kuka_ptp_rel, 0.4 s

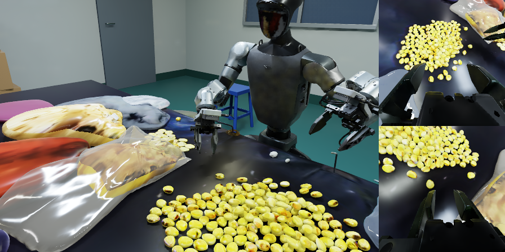R joints -52 -9 22 -5 -15 64 46, 347 15 71, 48 56 -68, 82 -56 12, 35. L joints -4 48 54 -42 1 86 -83, 217 286 163, 75 -30 -59, -33 -94 5, 82. Camera 847 510 438, -61 -69 -38, -75 66 0

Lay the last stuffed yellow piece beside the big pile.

R: PTP_REL {A1 5.72, A2 -9.52, A3 -4.11, A4 -9.47, A5 2.38, A6 2.00, A7 7.79}
R: GRIP(36.2)
